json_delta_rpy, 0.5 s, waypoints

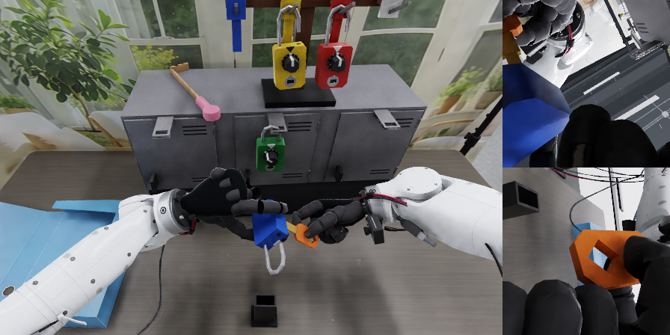R 409 -109 210, -65 73 23, -35 -55 76, 4, tips -23 -146 194, -15 -148 186, -16 -120 109, -5 -119 103, 9 -115 89. L 403 -40 266, -3 -78 -63, 17 -62 77, 54, tips -50 140 180, -32 200 181, -9 140 101, 4 137 77, 16 137 66. Camera 78 -9 697, 73 0 -69, 0 -100 0

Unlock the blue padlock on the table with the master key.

{"right": {"position": {"x": 0.8, "y": -23.9, "z": -19.9}, "rotation": {"roll": 0.1, "pitch": -2.8, "yaw": -3.3}, "grip": 0.00, "thumb": {"thumb_x": -0.1, "thumb_y": -0.2, "thumb_z": -0.1}, "index": {"index_x": -0.3, "index_y": -0.7, "index_z": 0.5}, "ring": {"ring_x": -0.1, "ring_y": 0.0, "ring_z": -0.1}, "little": {"little_x": 0.1, "little_y": 0.1, "little_z": 0.1}}, "left": {"position": {"x": -0.1, "y": 0.0, "z": 0.1}, "grip": 0.33, "thumb": {"thumb_x": -0.4, "thumb_y": 0.1, "thumb_z": -0.1}, "index": {"index_x": -0.3, "index_y": 0.3, "index_z": 0.0}, "little": {"little_x": -0.1, "little_y": 0.1, "little_z": -0.1}}}
